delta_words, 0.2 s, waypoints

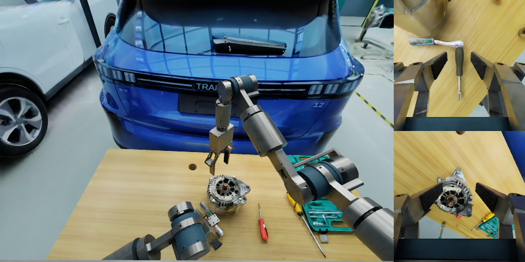R 96 634 463, 4 100 -2, 74 -2 67, 73. L 65 758 250, 27 94 18, 55 0 -84, 53. Base. Camera 818, 0 68 73, 100 -1 0

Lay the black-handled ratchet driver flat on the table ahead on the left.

R right 0 tipaway 0 open 2 L right 3 down 6 away 1 tipaway 1 open 1 B500500500
